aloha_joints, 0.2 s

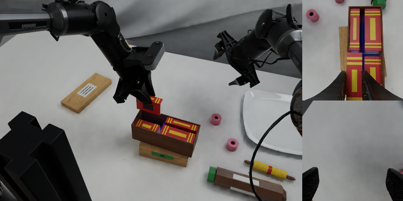R joints 16 128 -112 15 54 49, 514 -100 154, 37 33 -87, -53 -70 -49, 80. L joints -14 103 -76 -31 60 85, 322 66 171, 3 -49 -87, -100 3 -5, 17. Camera -100 -86 616, 66 23 -72, 32 -95 0
[-0.250, 1.803, -1.330, -0.548, 1.048, 1.488, 0.17, 0.275, 2.225, -1.952, 0.267, 0.947, 0.847, 0.80]

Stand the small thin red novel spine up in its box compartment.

[-0.254, 1.857, -1.373, -0.577, 1.092, 1.491, 0.04, 0.275, 2.225, -1.952, 0.266, 0.947, 0.847, 0.80]
